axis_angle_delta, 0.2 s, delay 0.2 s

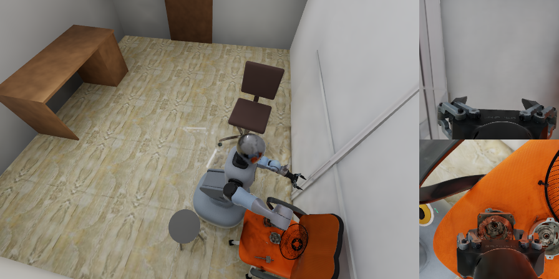R 347 -164 64, 0 6 -100, 75 -66 -4, 70. L 544 199 169, 96 -16 -23, -16 -99 1, 103. Camera 20 -667 1760, -21 52 -83, 93 37 0

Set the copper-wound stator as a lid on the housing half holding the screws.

right position: 0.0 -0.1 -0.9; rotation: -0.83 -0.41 0.38 0.3; gripper: 2.9
